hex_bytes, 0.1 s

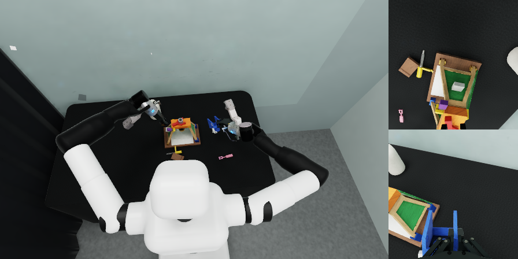R 137 1058 670, -40 65 65, 89 10 44, 6. L -161 1025 643, 32 94 15, -42 1 91, 22. Camera 1238, 0 87 50, 100 0 0

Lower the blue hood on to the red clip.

8A971E81484C8BF7C8FFF800800800800800800B40
